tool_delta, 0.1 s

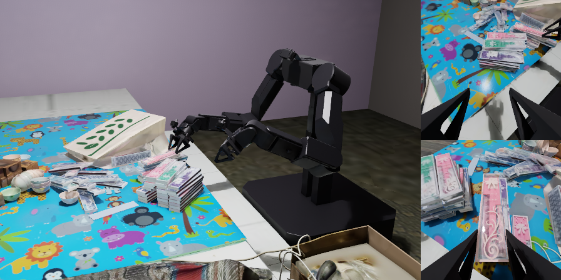R -173 743 1899, -54 64 -56, -71 2 71, 48. L 37 619 1515, -68 70 21, 29 0 96, 72. Camera 853, 0 34 94, 100 0 0

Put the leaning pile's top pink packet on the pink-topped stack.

R569483492512505487487 L500500500500500500501
